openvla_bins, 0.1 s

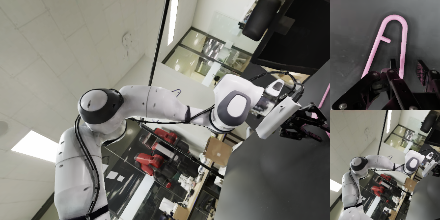R 482 73 491, 85 49 -19, -29 73 62, 31. Camera 378, -85 -49 19

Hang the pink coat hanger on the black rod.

129 128 128 128 128 128 94
